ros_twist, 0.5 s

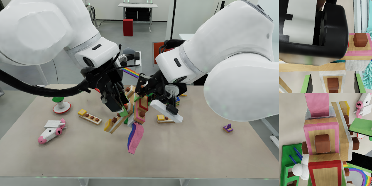R 298 -14 270, 24 57 -79, 0 81 58, 32. L 264 41 267, -3 -42 -91, -100 -2 5, 53. Camera -69 1 584, 79 -2 -61, -1 -100 2

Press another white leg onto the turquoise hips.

right_twist: {linear: {x: 0.001, y: 0.000, z: -0.001}, angular: {x: 0.00, y: 0.00, z: 0.00}}
right_gripper: {position: 0.001}
left_twist: {linear: {x: 0.005, y: 0.048, z: 0.104}, angular: {x: 0.00, y: 0.00, z: 0.00}}
left_gripper: {position: 0.053}
